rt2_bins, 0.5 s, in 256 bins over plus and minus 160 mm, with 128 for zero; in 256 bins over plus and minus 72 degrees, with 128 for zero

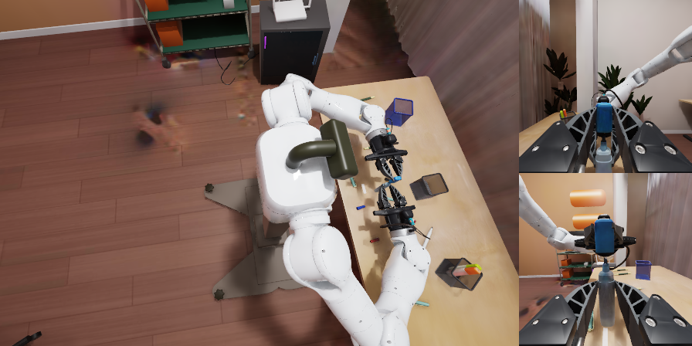R 367 0 158, -2 100 -1, 100 2 -3, 24. L 367 12 236, 1 -99 16, -100 -1 0, 25. Camera -130 -199 1060, 4 33 -94, 99 -13 0

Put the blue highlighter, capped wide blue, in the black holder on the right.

0 128 128 128 128 128 128 255 128 128 118 128 128 128 255
